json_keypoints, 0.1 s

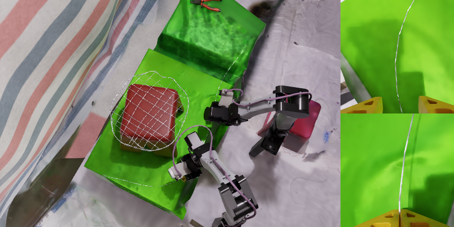R 301 -189 29, 48 -40 -78, -86 -38 -33, 0. L 278 165 63, 27 49 -83, 87 -50 -2, 29. Camera 212 365 1583, 15 -26 -95, -86 -50 0
{"right": {"points": [243.7, -140.7, 122.9, 309.9, -185.0, 32.5, 292.2, -192.9, 25.7]}, "left": {"points": [245.9, 105.5, 162.0, 299.0, 152.5, 62.2, 257.1, 176.8, 63.1]}}

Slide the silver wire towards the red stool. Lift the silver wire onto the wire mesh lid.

{"right": {"points": [243.8, -140.8, 122.9, 309.8, -185.3, 32.6, 292.5, -193.0, 26.0]}, "left": {"points": [246.3, 109.6, 144.8, 296.5, 157.5, 44.6, 258.4, 179.1, 45.3]}}
